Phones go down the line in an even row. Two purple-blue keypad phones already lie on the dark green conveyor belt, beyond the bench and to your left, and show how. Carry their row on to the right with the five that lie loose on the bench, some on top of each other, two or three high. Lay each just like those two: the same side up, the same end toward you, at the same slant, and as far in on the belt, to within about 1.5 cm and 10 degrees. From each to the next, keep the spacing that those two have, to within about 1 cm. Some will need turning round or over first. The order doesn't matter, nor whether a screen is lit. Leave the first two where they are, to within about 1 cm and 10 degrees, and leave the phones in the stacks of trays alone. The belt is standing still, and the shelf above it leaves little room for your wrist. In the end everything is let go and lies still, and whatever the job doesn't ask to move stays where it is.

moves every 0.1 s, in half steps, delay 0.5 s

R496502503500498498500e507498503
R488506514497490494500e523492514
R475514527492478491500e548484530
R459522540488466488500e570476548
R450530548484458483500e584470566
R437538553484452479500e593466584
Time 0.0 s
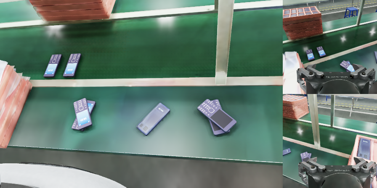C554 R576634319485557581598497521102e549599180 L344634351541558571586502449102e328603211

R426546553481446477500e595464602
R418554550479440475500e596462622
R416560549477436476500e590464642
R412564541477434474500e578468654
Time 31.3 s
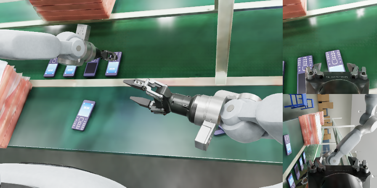C554 R457639349409499541503400504074e583579282 L418700439520580556590508457074e368568349

L463500346482542499500e486460478
L477498402488524500500e493476487
L490500457494510499500e497490494
L500498488
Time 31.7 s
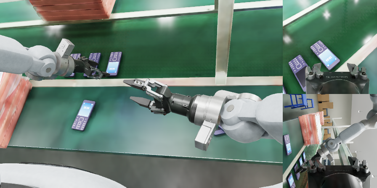C554 R457639349409499541503400504074e583579282 L414698411544581539557508418074e364556345

hold
hold
hold
L500500500502502502500e502498500
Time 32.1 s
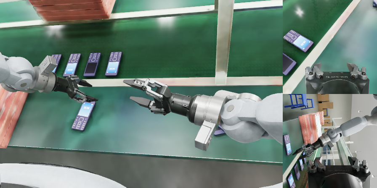C554 R457639349409499541503400504074e583579282 L408698390551583522540500408074e362550342

L500500500503506504500e504498501
L500502500505512505500e509498502
L496504503508518509500e513500504
L493508507512524512500e515500505
L493508507513528514500e520500506
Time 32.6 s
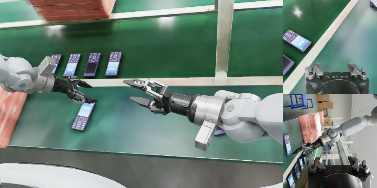C554 R457639349409499541503400504074e583579282 L408698390551583522540500408074e362549342

L495510505515532513500e522502508
L495510507515538515500e524502510
L495512505516542517500e526502509
L498508511517546517500e530502509
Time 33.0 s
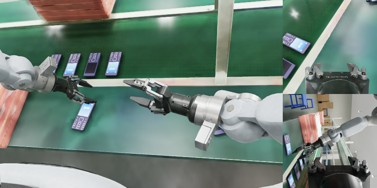C554 R457639349409499541503400504074e583579282 L407699391549585520528507404075e364549342

L501508508517548515500e532502510
L501508506517552515500e532502510
L501510504515554515500e534502510
L503508504515556515500e534502510
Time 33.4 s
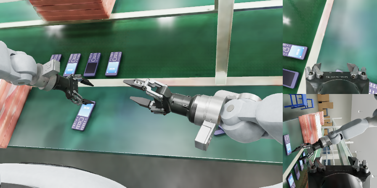C554 R457639349409499541503400504074e583579282 L406700392544588517499519402075e369549343

L502508502513558516500e536502507
L501508496511558516500e536502507
L501508494509558517500e536502507
L500508490507558515500e536504505
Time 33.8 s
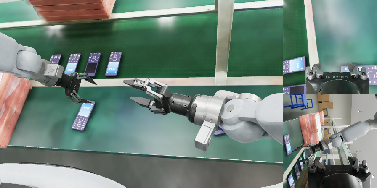C554 R457639349409499541503400504074e583579282 L406702392539591512461528413075e375549345

L498508490505556513500e536506505
L492508489503554514500e536506505
L488508488501554516500e535506504
L486506488501552514500e533504504
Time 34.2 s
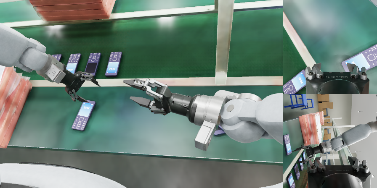C554 R457639349409499541503400504074e583579282 L406703392531595505425528440075e382549347

L486504488499548514500e531504502
L480504490497542515500e529506503
L482504493496540513500e527506503
L480502494496536513500e525506501
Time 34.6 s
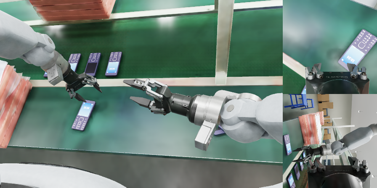C554 R457639349409499541503400504074e583579282 L403704390521598496405519476075e389550347

L481500495496530513500e520504500
L485500497496524511500e518504501
L489500498497520507500e514504501
L493502497499516504500e510502500
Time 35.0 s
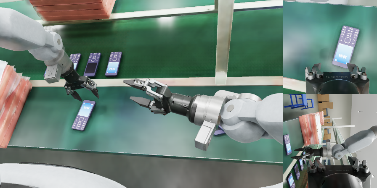C554 R457639349409499541503400504074e583579282 L399704388508599490401509508075e394550348

L493502497499508504500e506502501
Le504502501
L501502496
L503504495
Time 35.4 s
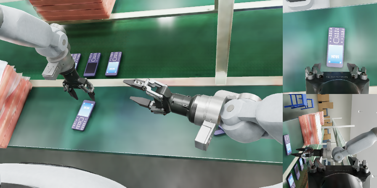C554 R457639349409499541503400504074e583579282 L396704388498599487403502526075e398551348

L503504495
L502502498
hold
hold
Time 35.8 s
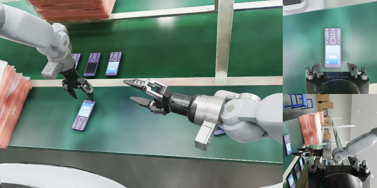C554 R457639349409499541503400504074e583579282 L395704388496599487404500529075e399551348

L499510492496500501500
L497520484494500501500
L497526482492500501500e467524510
L495524485492500501500e459526512
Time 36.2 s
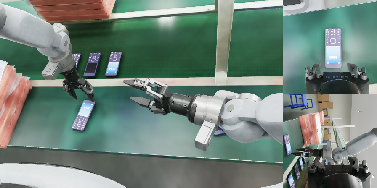C554 R457639349409499541503400504074e583579282 L395704387496599487404500529075e398552348

L496522489492498501500
L498518490
L497518493498498500494
L496520491500498500494e474514505
L497518493500500500495e468512504
